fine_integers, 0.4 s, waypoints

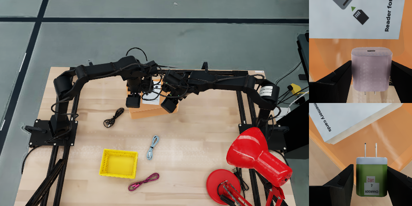R 164 -60 104, 20 30 -93, 83 -56 0, 32. L 174 114 102, 0 0 -100, -100 4 0, 42. Camera -306 21 1031, 43 0 -90, 2 -100 1
16428,-5952,10373,-25879,-13785,-4816,3230,17382,11430,10233,21713,-22698,18,4249

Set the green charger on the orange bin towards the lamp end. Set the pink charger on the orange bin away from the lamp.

16433,-5957,9411,-25867,-13801,-4811,2083,17311,11363,9249,21778,-22673,-22,3111
